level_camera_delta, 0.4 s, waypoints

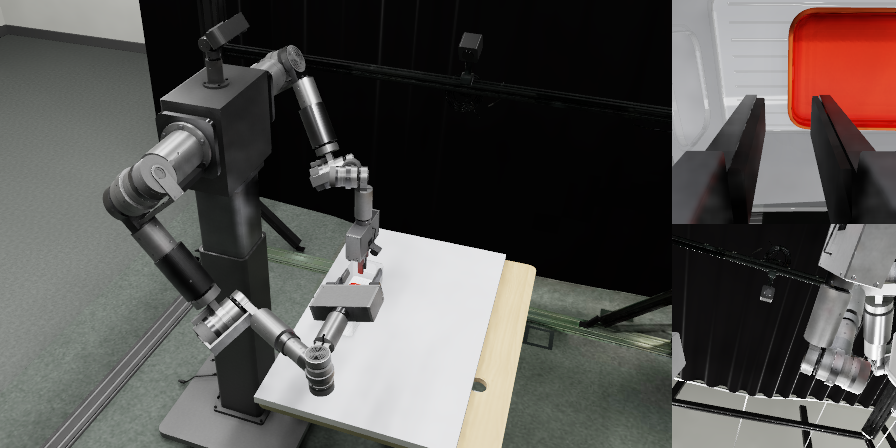R 65 1040 1305, 35 0 94, -90 27 33, 79. L 76 1217 1558, 1 100 -2, -39 -1 -92, 17. Camera 1298, 0 56 83, 100 0 0

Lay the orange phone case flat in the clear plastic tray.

R500503501499500501501 L501449497498500501501
